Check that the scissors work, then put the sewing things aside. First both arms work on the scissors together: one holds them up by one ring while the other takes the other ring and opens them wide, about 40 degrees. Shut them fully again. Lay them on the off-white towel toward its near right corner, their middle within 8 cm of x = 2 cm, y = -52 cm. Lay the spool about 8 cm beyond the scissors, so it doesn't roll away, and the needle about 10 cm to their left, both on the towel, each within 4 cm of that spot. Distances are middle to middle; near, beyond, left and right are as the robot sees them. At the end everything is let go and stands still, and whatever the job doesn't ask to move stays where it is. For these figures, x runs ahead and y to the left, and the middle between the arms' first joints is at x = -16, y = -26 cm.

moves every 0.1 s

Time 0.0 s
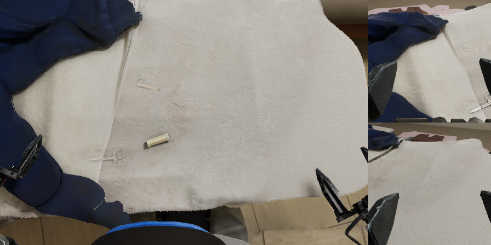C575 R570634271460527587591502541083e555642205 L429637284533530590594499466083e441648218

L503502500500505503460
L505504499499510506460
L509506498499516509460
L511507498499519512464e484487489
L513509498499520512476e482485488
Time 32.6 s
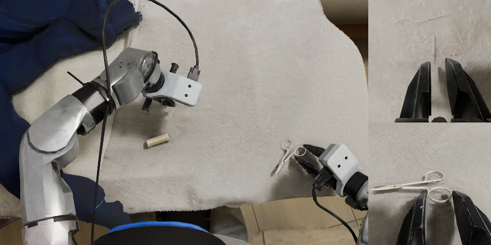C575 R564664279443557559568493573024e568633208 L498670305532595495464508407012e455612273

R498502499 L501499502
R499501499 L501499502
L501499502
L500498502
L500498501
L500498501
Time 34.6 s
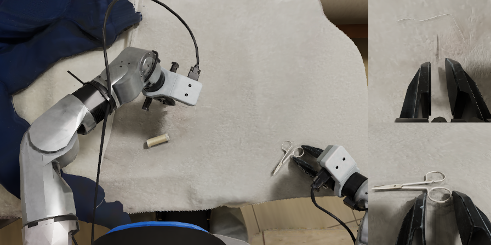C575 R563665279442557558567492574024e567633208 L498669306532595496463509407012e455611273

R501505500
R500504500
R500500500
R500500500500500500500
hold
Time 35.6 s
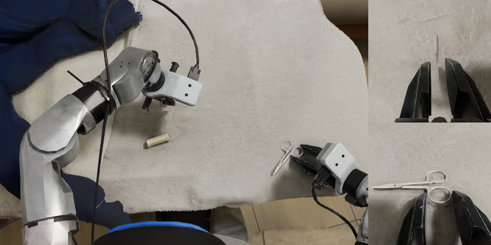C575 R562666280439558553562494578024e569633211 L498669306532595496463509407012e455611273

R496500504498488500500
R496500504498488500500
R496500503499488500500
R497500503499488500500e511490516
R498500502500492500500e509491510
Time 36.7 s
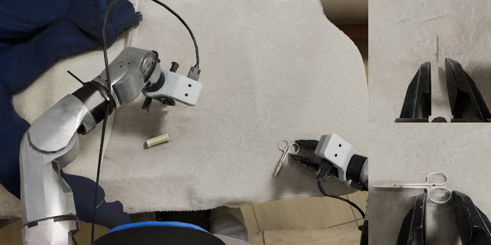C575 R560666281430560539545496589024e573630218 L498669306532595496463509407012e455611273

hold
hold
hold
hold
hold
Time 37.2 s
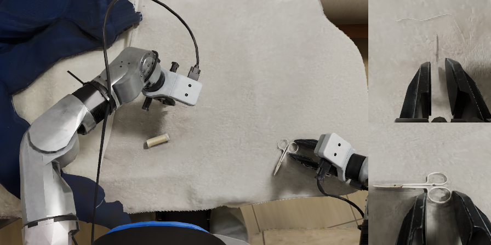C575 R560666282430560539545496589024e573630219 L498669306532595496463509407012e455611273

hold
R501499500498499497500
R500499501496498494500
R499500502496494493500
R497501502496491493500
R498502501496491495500e509488512
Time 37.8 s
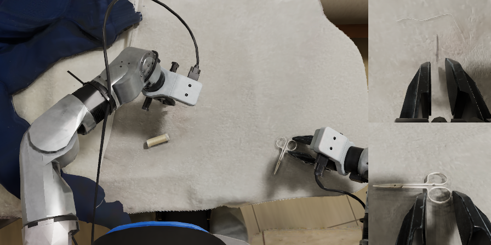C575 R559666283431566531538497592024e575629221 L498669306532595496463509407012e455611273

R501503499497494496500e507489507
R500502499
hold
hold
hold
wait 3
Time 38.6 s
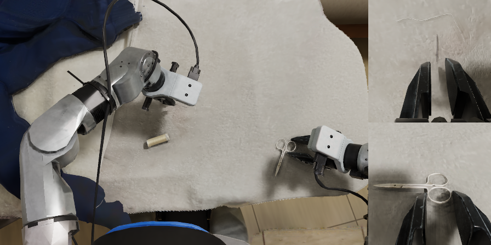C575 R559666282431568527534498594024e576626223 L498669306532595496463509407012e455611273

R501500501500501500517 L501502499499499501500
R501500500500501500517 L502503499499498501500
R500500500500500500510 L503504498499497501500
L504504498500497500500
Re504492500 L505505497500497500500
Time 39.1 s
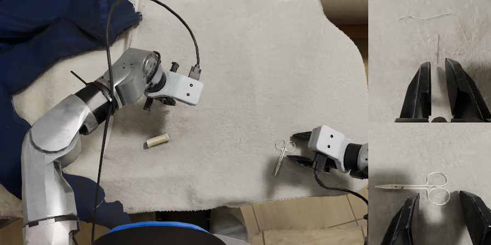C575 R559666282432568527534497594039e576626223 L498670306530595497466508406012e456611273

Re505491500 L505504495
L504505496
L505506495
L505506496
L505506497
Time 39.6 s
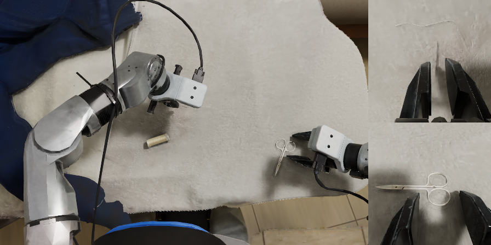C575 R559666282431568527534497594039e577624223 L500671305530595498467508406012e457612273

L504507497
Re503493501 L503507497
Re504492501 L502507498
L502506498
L502506498
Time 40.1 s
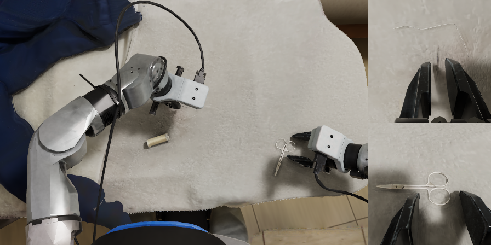C575 R559666282431568527534497594039e578623223 L501673305530595498467508406012e458613273

L502506498
L501506498
L501505498
L501505498
L501505498
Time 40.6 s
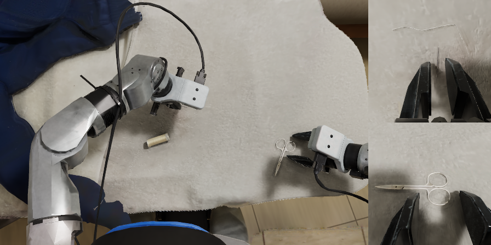C575 R559666282431568527534497594039e578622223 L501674305531595497467508406012e458614273

L501505497
L501505497
L501505497
L500505497
Re502494501 L501505497
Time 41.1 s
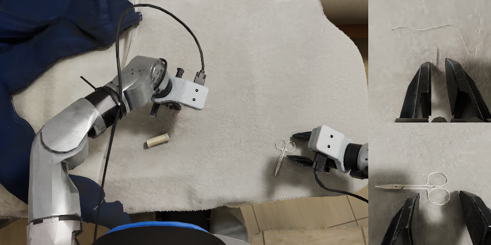C575 R559666282431568527534497594039e578622223 L501674305531595497468508406012e458614273

Re502494501 L501505497
L500505497
L501505497
L501505497
L500505497
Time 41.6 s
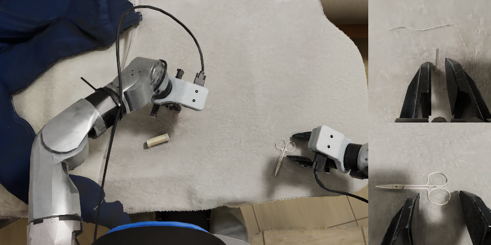C575 R559666282431568527534497594039e579621224 L501675304531595497468508406012e458615273

L500505497
L500505497
L500506497
L500500500
hold
hold
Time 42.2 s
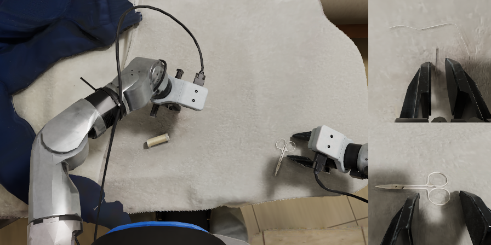C575 R559666282431568527534497594039e579621224 L501675304531595497468508406012e458615273

hold
hold
hold
L501502500500500500489
L502505500500500500489
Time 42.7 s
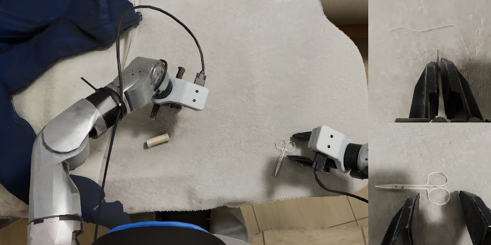C575 R559666282432568527534497594039e579621224 L502675304531595497467508406002e458615273

L502506499
L501506499
L500506498
L500507498
L501508497
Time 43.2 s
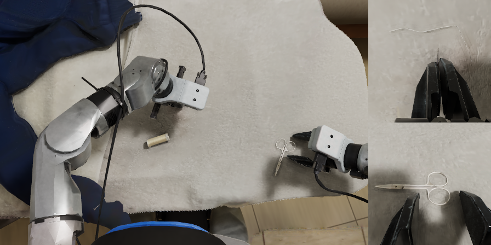C575 R559666282432568527534497594039e579621224 L502675305531595497467508406000e459615273

L500509498
L500509498
L499509498
L498510497
L498510497
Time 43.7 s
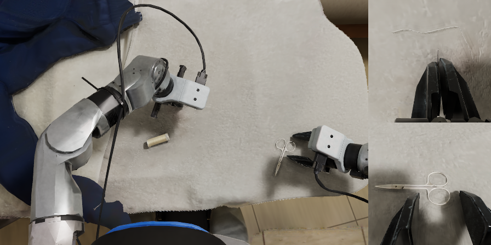C575 R559666282432568527534497594039e579621224 L502675305532595497467508406000e459615273

L500500500500500500500
hold
L501501498
L501501498
L501501498
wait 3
R502494499 L500499499
R503489498 L500498499
R504484499 L500496499
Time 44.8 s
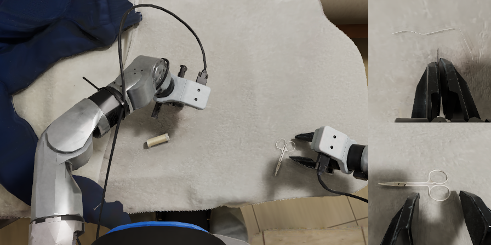C575 R560665282432568527534498594039e579619223 L503675305531595497467508406000e460615273

R503482500 L500494500
R503481500 L499493501
R503481500 L499492503
R502486501 L500494503
R505488501501503501500 L501493501
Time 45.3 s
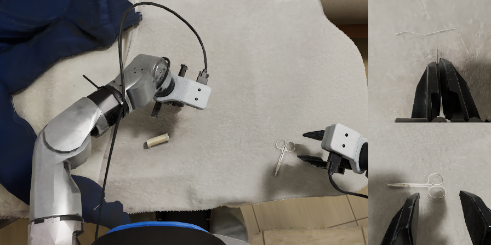C575 R562658281432568527535498594039e581615222 L502674305531595497466508406000e459614273

R509488500501505501500 L502492499
R511486500501506500500 L504491496
R508488502501504500500e502489497 L503493498
R508488502501504500500 L503494499
R509488501501505501500 L503494500
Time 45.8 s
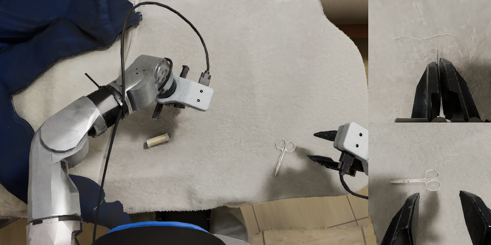C575 R566654280434568531540498591039e581611220 L503672303530595497466508406000e458613273

R512487500501506501500 L503493499
R512486501502506500500 L502493500
R511487501502505500500 L502493500
R510488501501505500500 L502494500
R508489502501504500500 L502494501
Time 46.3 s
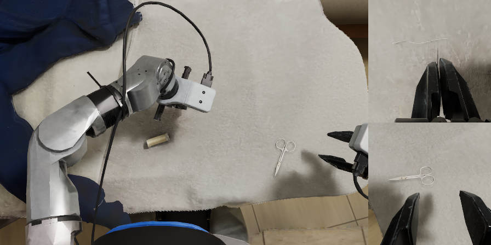C575 R570650280436568536547498588039e581608218 L504671302530595497466508406000e458612274

R509491501501504500500 L502495501
R508492501501503500500 L502495501
R508492500501503500500e500491499 L502495501
R508492500501503500500e500491499 L501494501
R507492501501503500500 L501494501
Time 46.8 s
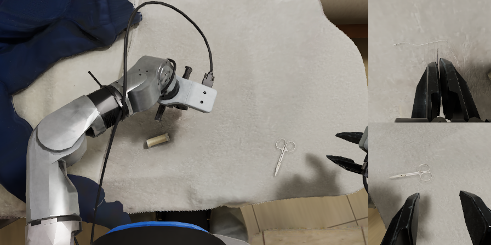C575 R573647279437568538550498587039e582605217 L505670302530595497466508406000e458611274

R506492502502503501500 L502495501
R506494501501503500500 L502495501
R506494501501503500500 L501495502
R506495500500503500500 L502495501
R506494500 L501496501
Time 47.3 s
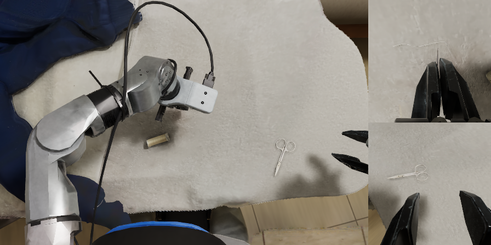C575 R574645279438568540552497585039e582604217 L505669301530595497466508406000e458611274

R506495500501503500500 L501495501
R506495500501503500500 L502495501
R506494501501503500500e500493500 L501495502
R506494500500503500500e500493500 L501495502
R506494501501503500500 L502495501
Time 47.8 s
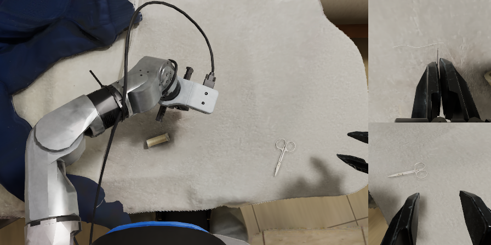C575 R576644279439569540554498584039e581602217 L505669301530595497466508406000e458610274

R505494502502503501500 L501496502
R504496501 L501496502
R503498500 L501496502
R503499500 L501496502
R503499500 L501497502
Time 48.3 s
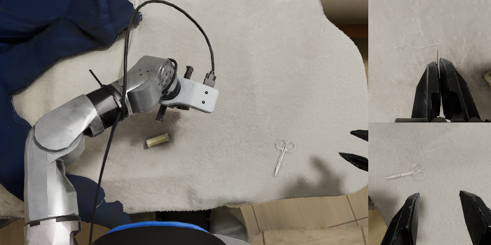C575 R577643279440568542555497583039e581602217 L506668301531595497466508406000e458610274

R503499500
R502499500
hold
hold
hold
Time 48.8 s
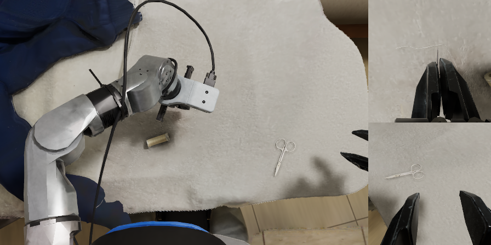C575 R577642279440567543556497583039e581602216 L506668301531595497466508406000e458610274

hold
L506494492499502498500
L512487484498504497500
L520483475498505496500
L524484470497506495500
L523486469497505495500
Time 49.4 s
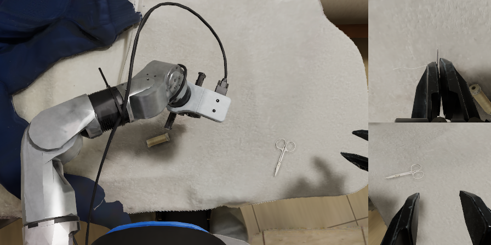C575 R577642279440567543556497583039e581602216 L512662294536593493462508408000e458608274

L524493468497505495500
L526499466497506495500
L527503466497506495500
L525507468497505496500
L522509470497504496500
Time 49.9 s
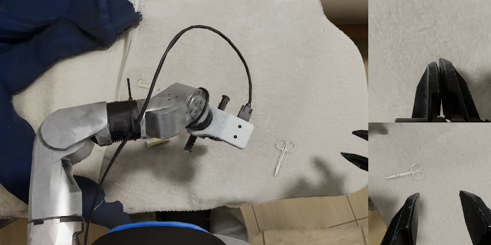C575 R577642279440567543556497583039e581602216 L524661281542590487455508411000e461609274

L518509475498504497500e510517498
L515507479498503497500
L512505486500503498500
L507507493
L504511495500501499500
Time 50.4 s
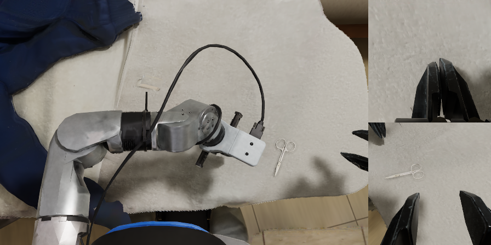C575 R577642279440567543556497583039e581602216 L529664274544588483452507412000e465614274

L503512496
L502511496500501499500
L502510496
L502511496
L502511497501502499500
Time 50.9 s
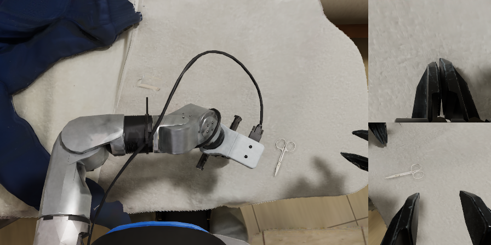C575 R577642279440567543556497583039e581602216 L530667273545588483452507412000e465616273

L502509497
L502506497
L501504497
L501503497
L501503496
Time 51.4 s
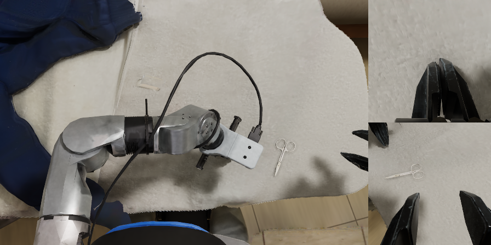C575 R577642279440567543556497583039e581602216 L530669274545588483452508413000e465617273

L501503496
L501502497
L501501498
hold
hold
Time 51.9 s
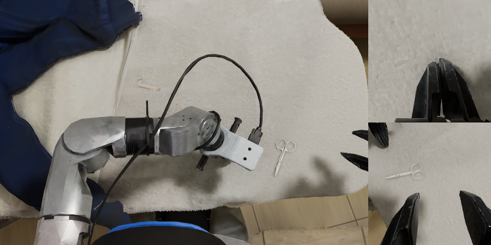C575 R577642279440567543556497583039e581602216 L530670273545588483451508413000e465618273

hold
L499489501499500500514
L497479502499500500511
L488477511500496501507
L478483520500491503500
L478490520499490504500
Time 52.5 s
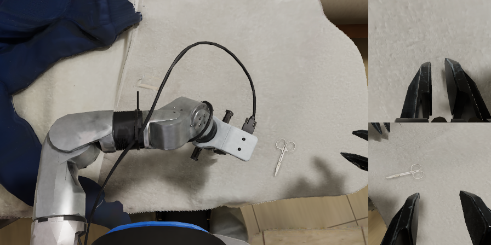C575 R577642279440567543556497583039e581602216 L525664278544589487456509411012e461614274

L477492521499488505500
L474493525500486506500
L475494524501486505500
L478496522501487505500
L480498520500487505500
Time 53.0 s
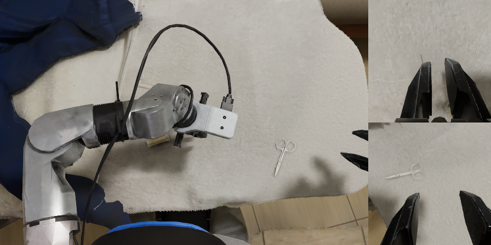C575 R577642279440567543556497583039e581602216 L514663287537593495472506404012e456611273

L482499520500488504500
L484500518500489503500
L489499513501493502500
L493503508501495501500
L496506505500496501500
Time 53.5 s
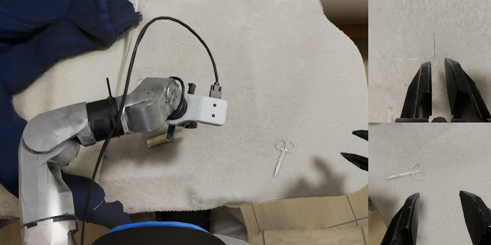C575 R577642279440567543556497583039e581602216 L510664292534594499482506402012e455610273

L497508504500496501500
L497508504500497501500
L498507502
L499507502500498501500
L499507503e501509499
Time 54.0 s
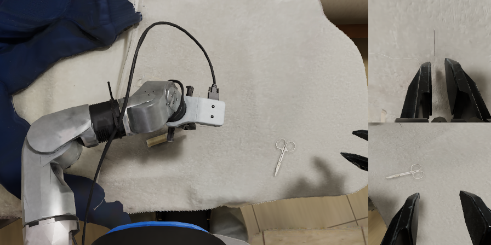C575 R577642279440567543556497583039e581602216 L509668292533594499485504401012e455612273

L498504504e500508499
L498500505
L500497505
L499498503
L499499503
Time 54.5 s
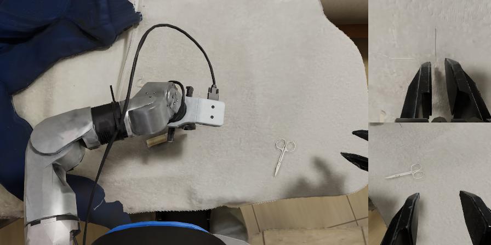C575 R577642279440567543556497583039e581602216 L509669292532595500486505401012e455614273

L499499503
L499499503
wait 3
L503500500
L505502499
L507502498
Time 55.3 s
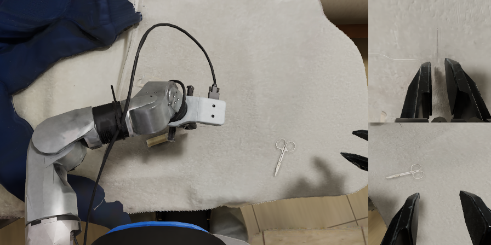C575 R577642279440567543556497583039e581602216 L510669292532595500486505401012e456615273

L508503498500499500500
L508504498
L506503498
L505504498
L506506498
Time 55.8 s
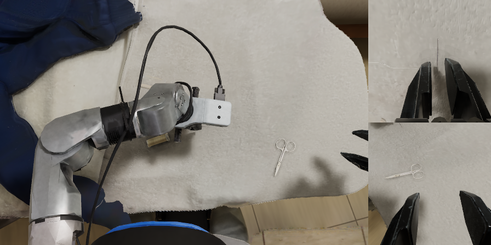C575 R577642279440567543556497583039e581602216 L513670292533595501487505401012e459616273

L507507497
L504506499
L502505499
L501505499
L501506498
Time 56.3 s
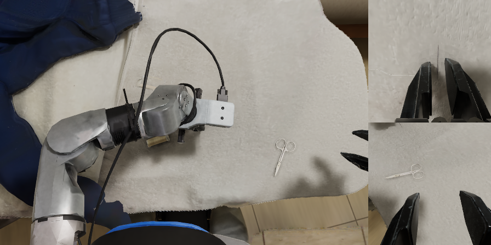C575 R577642279440567543556497583039e581602216 L514672292533594501488505401012e460617273

L501505498
L501504498
L501504498
L501504498
L501504498
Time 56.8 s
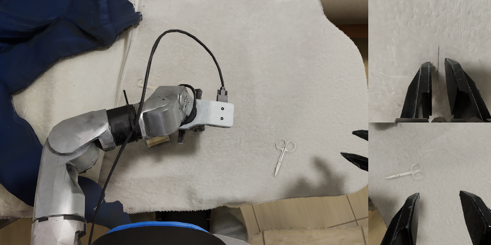C575 R577642279440567543556497583039e581602216 L514673292533594501488505401012e460618273

L501504497
L501504497
L500504497
L500504497
L500504497
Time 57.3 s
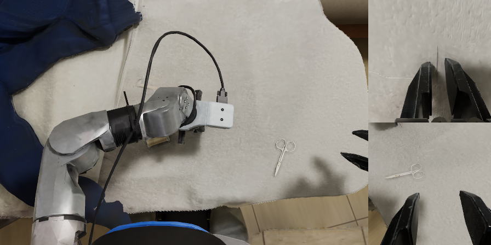C575 R577642279440567543556497583039e581602216 L514674292533594501488505401012e460618272

L500504497
L501504497
L500504497
L500500500
hold
hold
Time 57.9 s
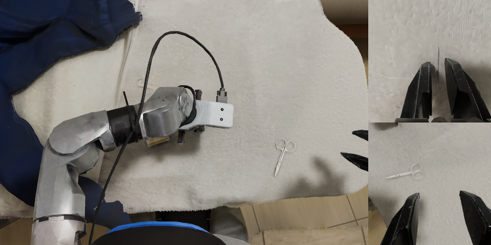C575 R577642279440567543556497583039e581602216 L514674292533594501488505401012e460618272

hold
hold
L500502499500500500489
L501505499500500500489
L502506499
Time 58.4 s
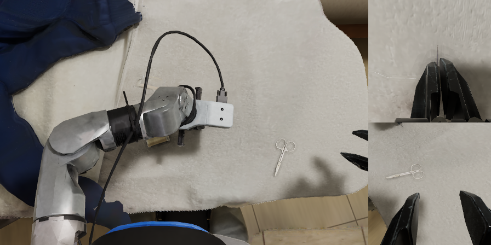C575 R577642279440567543556497583039e581602216 L514674293533594501488505401001e460618272

L501506499
L500506499
L500506498
L500507498
L500507498
L500507498
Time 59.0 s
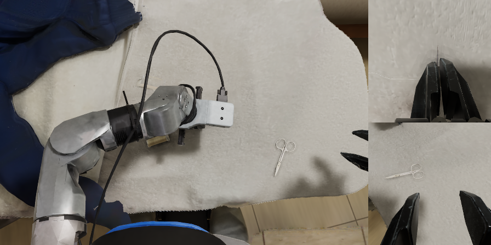C575 R577642279440567543556497583039e581602216 L514674293533594501487505401001e461618272

L500507498
L500507498
L500507498
L500500500
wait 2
L500501498
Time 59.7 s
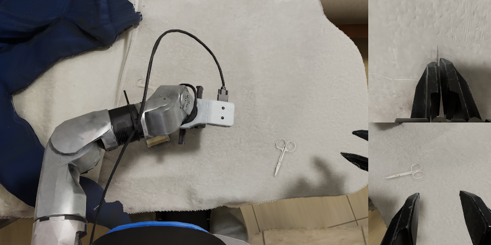C575 R577642279440567543556497583039e581602216 L514674293533594501487505401001e461618273

L500501498
L500501498
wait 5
L500495499
L500490500
L506480493
L513471487
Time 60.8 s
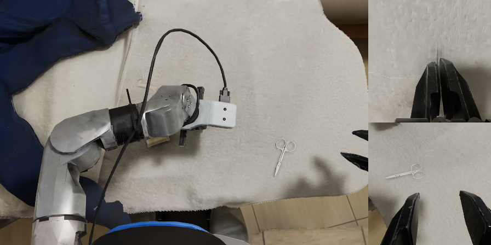C575 R577642279440567543556497583039e581602216 L515671291532595500487505401001e461617273

L511477489
L506488495
L502494502
L503495503
L503495503
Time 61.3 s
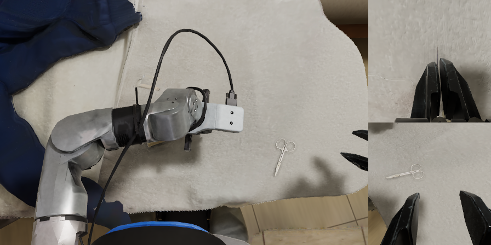C575 R577642279440567543556497583039e581602216 L517667289532595500487504401001e463615273

L502496503
L501497502
L501498501
L501499501
L500499501
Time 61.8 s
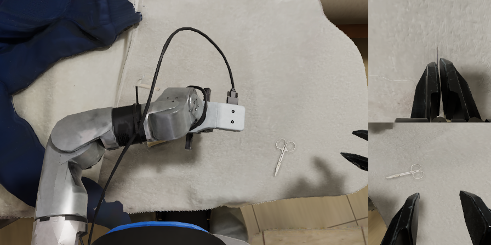C575 R577642279440567543556497583039e581602216 L518666289533595501487505401001e463615273

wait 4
L506493492499501497500
L512487484498502494500
L519487474497502493500
L522492470496502493500
L521496471497502494500
